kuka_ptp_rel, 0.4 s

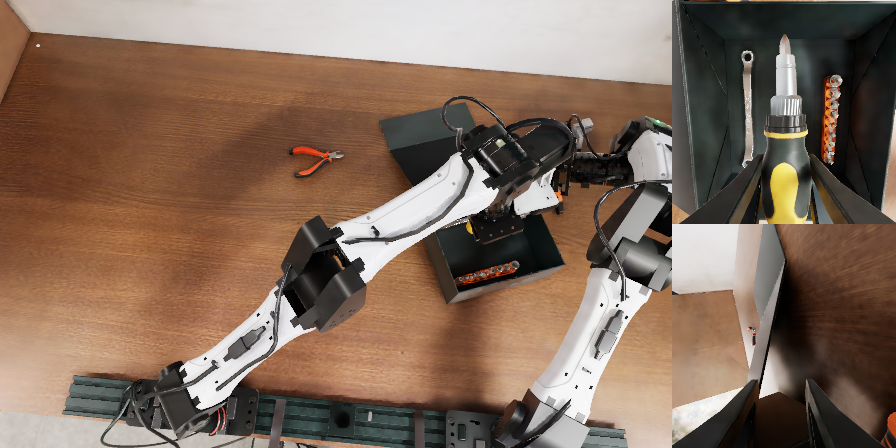R joints -23 159 135 -84 -66 -17, 494 -294 49, 24 89 -39, -15 -37 -92, 32. L joints -54 148 151 -77 5 15, 326 -197 119, 10 -27 -96, -93 -36 0, 31. Camera 8 32 803, 39 3 -92, 10 -100 1

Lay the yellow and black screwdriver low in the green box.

R: PTP_REL {A1 -0.01, A2 -0.27, A3 -0.56, A4 0.72, A5 0.07, A6 0.34}
R: GRIP(32.2)
L: PTP_REL {A1 -0.01, A2 -0.67, A3 -1.13, A4 0.57, A5 -0.03, A6 0.01}
L: GRIP(0.0)
